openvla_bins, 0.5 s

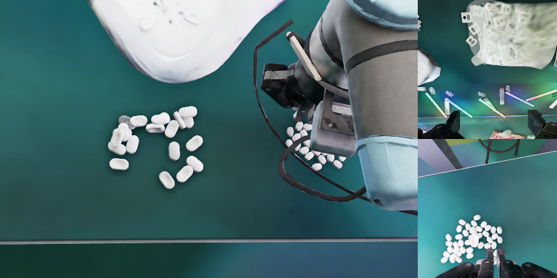R 111 -32 799, -9 27 96, -98 -20 -3, 8. L -352 -175 403, -8 -22 97, -100 -2 -8, 87. Camera 790, 9 -26 -96

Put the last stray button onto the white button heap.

136 128 131 129 129 130 0 128 128 128 128 128 128 254
